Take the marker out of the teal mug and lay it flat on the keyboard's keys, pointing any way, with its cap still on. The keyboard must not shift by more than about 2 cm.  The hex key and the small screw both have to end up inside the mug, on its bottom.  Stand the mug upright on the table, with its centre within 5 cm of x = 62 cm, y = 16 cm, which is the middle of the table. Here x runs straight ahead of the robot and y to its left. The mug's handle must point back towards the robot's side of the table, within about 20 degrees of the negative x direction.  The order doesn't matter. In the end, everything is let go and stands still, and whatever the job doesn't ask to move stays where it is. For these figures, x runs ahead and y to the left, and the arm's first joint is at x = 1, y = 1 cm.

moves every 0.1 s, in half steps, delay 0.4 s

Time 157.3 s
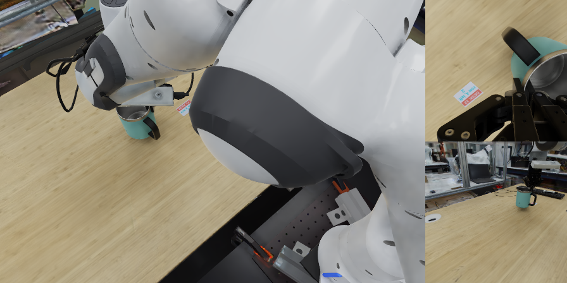C563 R458683366497600500400497499006e517545292

R476518502501510496493
R476518502502510498493
R478514502502508498493
R480508504502506498493
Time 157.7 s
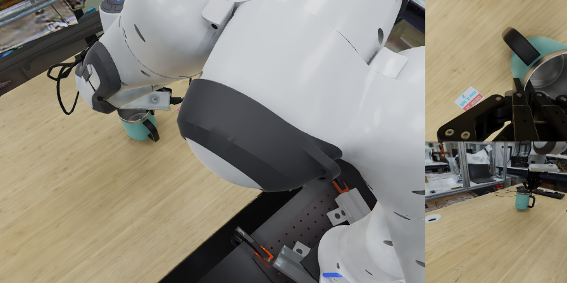C563 R457686366498600499400498504006e514547292

R483502505
R483502505
R483502505
R483502505
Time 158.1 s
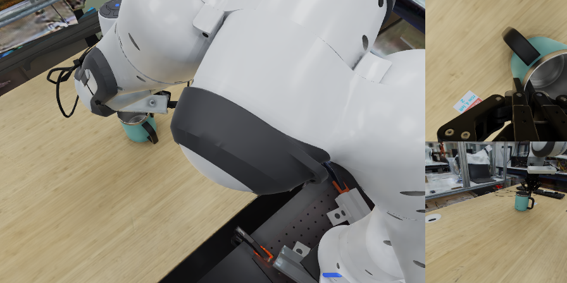C563 R457688366499600499400499507006e513549292

R486502503
R492500499
hold
hold
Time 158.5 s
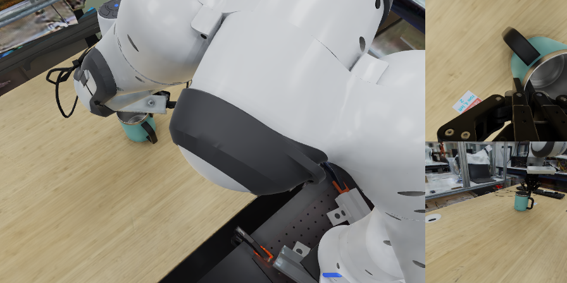C563 R456689366499600500400499508006e512550292

R506500499
R506500501
R506502501
R506502501
